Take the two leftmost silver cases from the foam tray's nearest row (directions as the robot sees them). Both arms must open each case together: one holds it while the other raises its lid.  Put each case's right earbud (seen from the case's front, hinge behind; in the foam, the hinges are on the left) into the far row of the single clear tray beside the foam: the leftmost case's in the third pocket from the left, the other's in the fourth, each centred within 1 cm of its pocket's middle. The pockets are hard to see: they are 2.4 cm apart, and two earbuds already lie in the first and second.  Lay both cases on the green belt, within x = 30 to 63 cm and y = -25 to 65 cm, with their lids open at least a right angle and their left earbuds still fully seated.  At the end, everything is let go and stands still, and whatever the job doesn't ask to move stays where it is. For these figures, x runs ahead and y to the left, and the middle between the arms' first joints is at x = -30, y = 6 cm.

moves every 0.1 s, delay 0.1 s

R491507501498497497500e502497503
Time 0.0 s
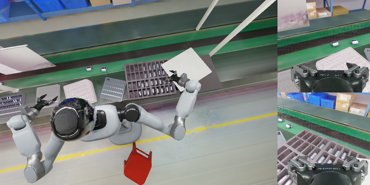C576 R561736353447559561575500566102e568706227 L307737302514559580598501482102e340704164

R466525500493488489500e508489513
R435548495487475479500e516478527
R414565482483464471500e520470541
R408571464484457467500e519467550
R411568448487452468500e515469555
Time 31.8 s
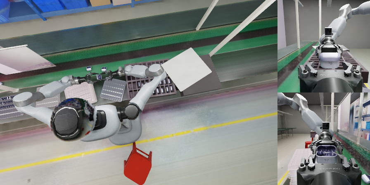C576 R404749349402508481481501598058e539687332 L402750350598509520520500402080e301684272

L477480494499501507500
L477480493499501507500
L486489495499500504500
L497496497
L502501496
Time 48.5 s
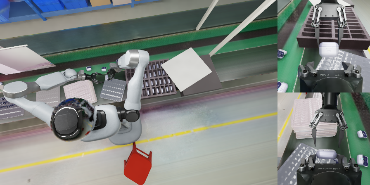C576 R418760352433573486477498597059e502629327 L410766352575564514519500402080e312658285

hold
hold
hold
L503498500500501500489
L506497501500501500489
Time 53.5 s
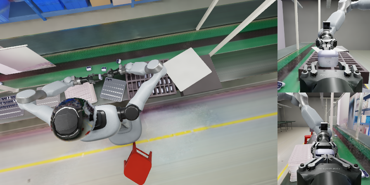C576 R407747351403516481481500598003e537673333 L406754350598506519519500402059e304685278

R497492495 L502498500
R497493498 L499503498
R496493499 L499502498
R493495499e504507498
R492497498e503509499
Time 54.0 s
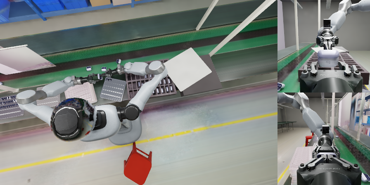C576 R404744350403516480480500598003e539675331 L407753351598505519519500402058e304686277

R495498499
R500499502500500500524
R504500504500500500524
R506500505500500500518
R506500505500501500505
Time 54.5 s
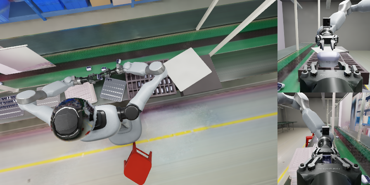C576 R403743350403516480480500598024e540677331 L407753350598505519519500402058e304686277

R505500505e506506496
R505500505e506506496
R505500504
R505501504
R505502504
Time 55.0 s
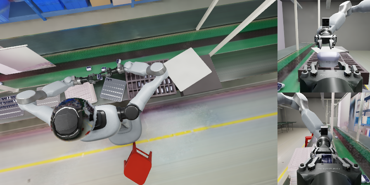C576 R405742352403516481480500598027e541679330 L407753350598505519519500402058e304686277

R505503505
R505503505
R505503505
R504503505
R504503505
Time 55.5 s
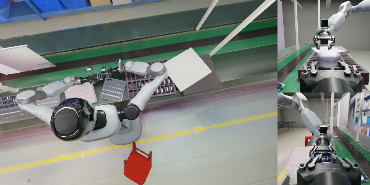C576 R406743353403516481480500598027e542679330 L407753350598505519519500402058e304686277

R503501503
R502500501
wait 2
R499503500501499493500
R496506499502498486500
R493503499503498489500
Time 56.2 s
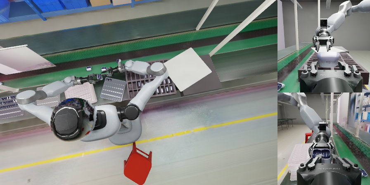C576 R407745354405523480480501598027e541678330 L407753350598505519519500402058e304686277

R494503498502499495500
R496506498500500496500
R496506498
R495504498
R496505499
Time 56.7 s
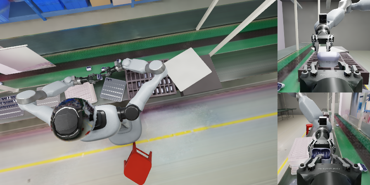C576 R404747354407532480479501598027e539673331 L407753350598505519519500402058e304686277

R498504499
R499503500500500500487
R500502500500500500487
R500502501500500500490
R500502501500500500491
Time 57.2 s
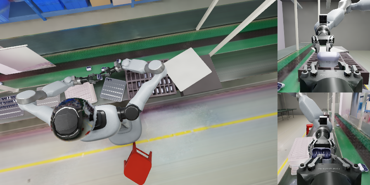C576 R404748353407531479479501598023e538674332 L407753350598505519519500402058e304686277

R500502501500500500491
R500501501500500500491
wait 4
R500498500
R500496500
R500492500
R500488500
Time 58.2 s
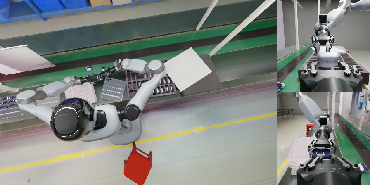C576 R403748353407532479478501598023e538673332 L407753350598505519519500402058e304686277

R499485500
R499484500
R499482500
R499480499
R502481500496506498490
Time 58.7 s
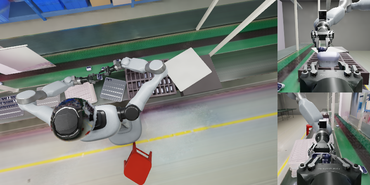C576 R403742354407532480479501598023e539671330 L407753350598505519519500402058e304686277

R506484500491511495490
R509489499489513495490
R510493499488513495490
R512501499488513495490
R513507501489513495490
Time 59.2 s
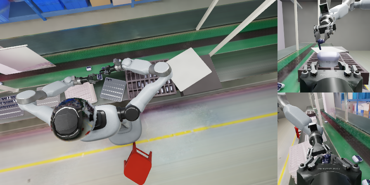C576 R407738356408538494501520598023e546667324 L407753350598505519519500402058e304686277

R515511501488513494490
R515511502488513494490
R515511503489514495490
R515512502489514495490
R513512501489513495490e506495492
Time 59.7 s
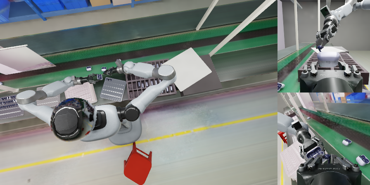C576 R415744359413548508529538588023e552666318 L407753350598505519519500402058e304686277

R512512502489513495490e503494495
R511515502488513494490
R510516501488513494490
R507518501489513494490
R504520500489513494490
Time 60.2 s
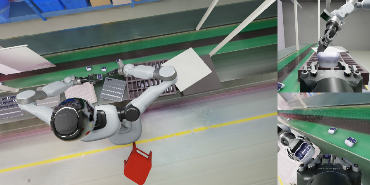C576 R422753362422560518555551566023e553665317 L407753350598505519519500402058e304686277

R501523499488513495490
R499524499489513495490
R499527500489513494490
R498527500489512494490
R497527501489513494490
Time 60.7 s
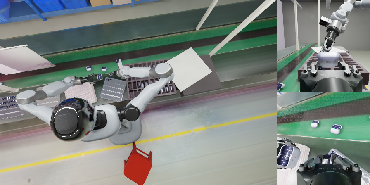C576 R423766362435573522574555538023e547666323 L407753350598505519519500402058e304686277

R497527502489513495490
R497528501489513495490
R499529502489514494490
R498528500489512494490e488524513
R498524501491510496490e493530509
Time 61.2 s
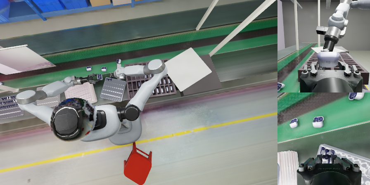C576 R423781363449584520586550507023e537670332 L407753350598505519519500402058e304686277

R497519500493509498490
R497509500497505499490
R497507500497503499490e501520501
R499509501496504498490e503524500
R499510501496505499490
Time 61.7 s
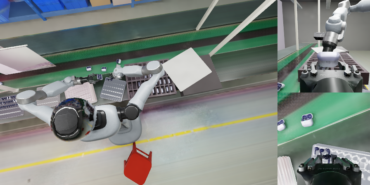C576 R423790363456588516589546492023e535680334 L407753350598505519519500402058e304686277

R499507501497504499490
R499506500498503499490
R498504500499503500490
R498504499498503500490
R498505499498502499490e500514499
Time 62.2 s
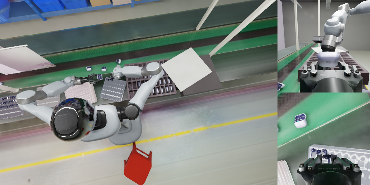C576 R423794363459590515589543484023e534686335 L407753350598505519519500402058e304686277

R499505501498502499490
R499502501
R498499500
R498498499
R498498499
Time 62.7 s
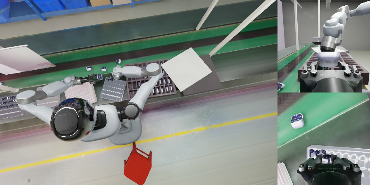C576 R423795363460591514589542481023e534690335 L407753350598505519519500402058e304686277

R498498499
R498499499
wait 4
R500505500
R500510500
R501512500
R501509500
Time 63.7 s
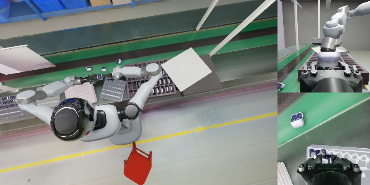C576 R423797363460591514589542481023e534691335 L407753350598505519519500402058e304686277

R501507501
R500507501
R501507501
R501506500
R501506501
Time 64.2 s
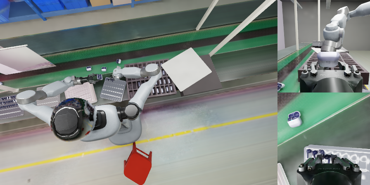C576 R423800363460591514589542481023e533692335 L407753350598505519519500402058e304686277

R501506501
R501504501500501500514
R500502501500500501507
hold
R502501501
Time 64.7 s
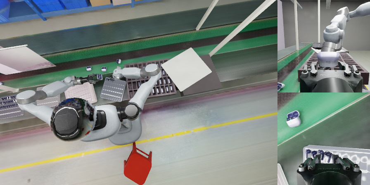C576 R422802363459590514588543481030e533693335 L407753350598505519519500402058e304686277

R502501501
R502501501
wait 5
R505490499
R509480497
R509475497506495502500
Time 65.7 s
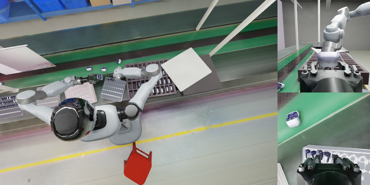C576 R424800363459590514588543481030e535692334 L407753350598505519519500402058e304686277

R507476497511489506500
R507479493512486507500
R508480494512486506500
R503478494511486506539e517480487
R501478495511487507539e514479488
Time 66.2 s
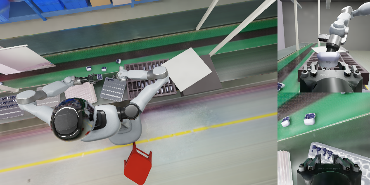C576 R428789361447582521585552509035e546687326 L407753350598505519519500402058e304686277

R499478496512487506528
R499480495512487506510
R497479495512486507500
R498480495512487507500
R497479496512487506500e508490490
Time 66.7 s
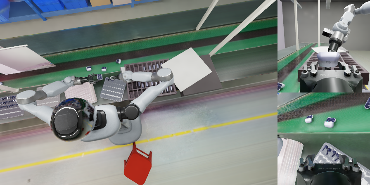C576 R426778359432570523571556542068e553681320 L407753350598505519519500402058e304686277

R497479495512487506500e507490492
R497478498512487507500
R498479497512487507500
R498480499512487506500
R497479499512487507500
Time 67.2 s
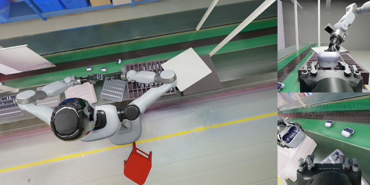C576 R425767356419556517550551570068e557679315 L407753350598505519519500402058e304686277

R497479500512488507500
R498480499512488506500
R498479499513487507500
R497479500513487507500
R495481500512487506500
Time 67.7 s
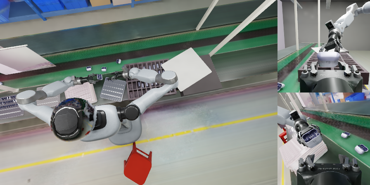C576 R423757354410542506524538589068e558678313 L407753350598505519519500402058e304686277

R492482499513487507500
R488485499513487507500
R486490497512487506500
R481492497512486507500
R479494497512486507500
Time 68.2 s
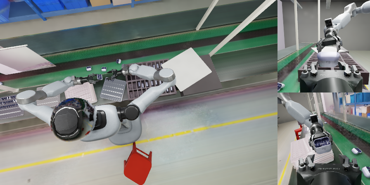C576 R418749352405531492497518598068e554678318 L407753350598505519519500402058e304686277

R479497497512488506500
R481497498510490505500e477498521
R487499498506493503500e482496515
R490501499502497501500
R491502499
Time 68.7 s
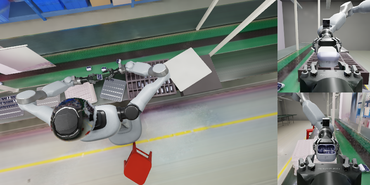C576 R410748351405525480479501598068e545679327 L407753350598505519519500402058e304686277

R490502498
R493500499
R493499499
R493499499e493494505
R492499498e492493506
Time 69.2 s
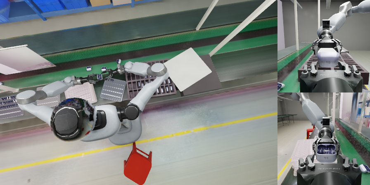C576 R407749350405525479479501598068e542679329 L407753350598505519519500402058e304686277

R493500498
R493500498
R495499499501500500478
R497499499500500500478
R498499499500500500484
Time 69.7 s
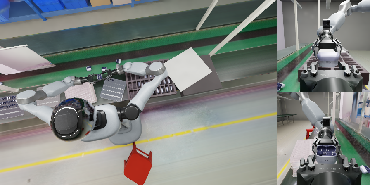C576 R405750350405525480479501598061e540678331 L407753350598505519519500402058e304686277

R498499499500500500489
R498499499500500500489
R498499500500500500489
R498499500
R498499500
R498498499
R498498499
R499498500
R499498500
R499498499
R499499499
R499499500 L500499500500500500522
R499499500 L499499500500500501522
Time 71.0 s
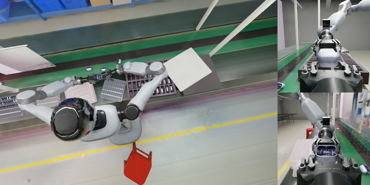C576 R405750350405525480479501598058e540678331 L407753350598505519519500402060e303686276

L494495499500500502518
L489492498500500503506
L482488496499500505500
L479484494498500507500
L476481495499500507500
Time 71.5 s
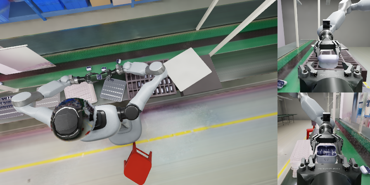C576 R404750349405525479479501598058e540678331 L402749350597512519519500402080e301682272

L476480494499501507500
L485489496499500504500
L496496499
L501502497
hold
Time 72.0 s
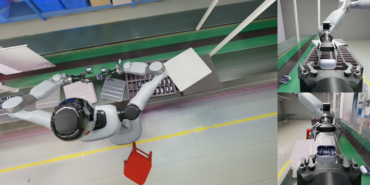C576 R404750350405525479479501598058e539678331 L394743348596519519519500402080e298677263

hold
R500506504500500498490e497501502
R501523517500501493490e489501507
R501545534500502485490e478502515
R504562551501504478490e467504520
R508569564502506474490e459505522
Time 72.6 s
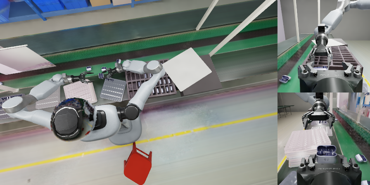C576 R405762359410539482482504598058e533679335 L394743348596519519519500402080e298677263

R511569572502508472490e452507522
R514564575502510471490e447509521
R514552575503511473490e445509518
R512538570503511475490e446510514
R509526562503511479490e450510509
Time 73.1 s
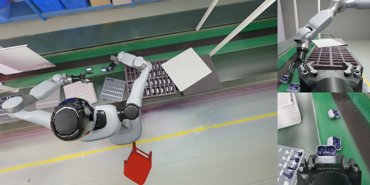C576 R412794395438578496501506600058e510682344 L394743348596519519519500402080e298677263

R504514550503510484490e457509506
R503507537503508488490e467507503
R501503522502505493490e480504501
R500501508501502497490e491502500
hold
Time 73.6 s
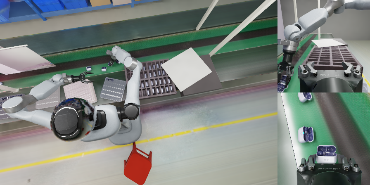C576 R414799414457590507516500599058e493686347 L394743348596519519519500402080e298677263

hold
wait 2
R499506499
R499509499
R500510499
R501508501
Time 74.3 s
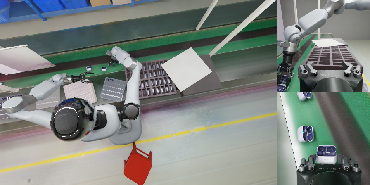C576 R414801413458590507516500599058e492687347 L394743348596519519519500402080e298677263

R500506501
R500505500
R500505500
R500506501
R500506501
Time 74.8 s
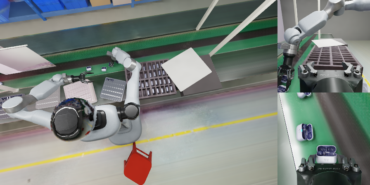C576 R414804414458590507516500599058e491689347 L394743348596519519519500402080e298677263

R500504500500499500514
R500502500500499500510
R500500500499500500507
hold
hold
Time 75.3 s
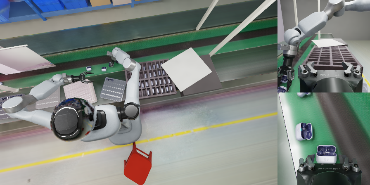C576 R414805414458590507515500599067e491690347 L394743348596519519519500402080e298677263

hold
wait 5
R505490499
R509481498
R516467500
R519460500
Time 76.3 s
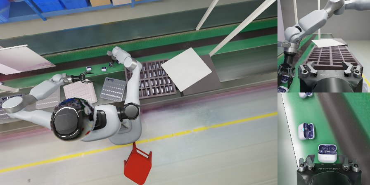C576 R416801413458590506515501599067e494686347 L394743348596519519519500402080e298677263

R520457499
R519458498
R512475498
R504491500
R501501498
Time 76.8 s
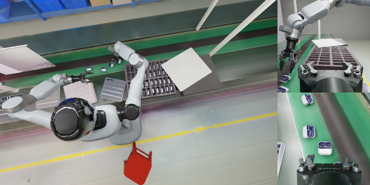C576 R424784413457590507516500599067e504673345 L394743348596519519519500402080e298677263

hold
hold
hold
hold
hold
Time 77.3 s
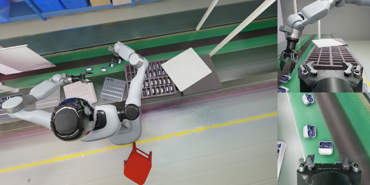C576 R424784412458590506515500599067e504673345 L394743348596519519519500402080e298677263

hold
hold
hold
hold
hold
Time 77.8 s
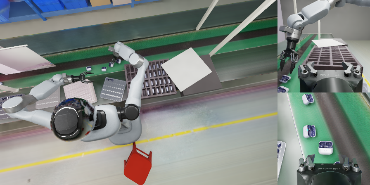C576 R424784412458590506515500599067e504673345 L394743348596519519519500402080e298677263

hold
hold
hold
hold
hold
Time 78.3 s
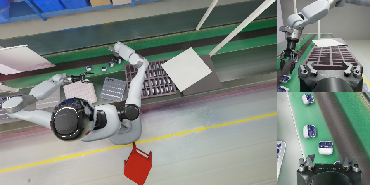C576 R424784412458590506515500599067e504673345 L394743348596519519519500402080e298677263

done
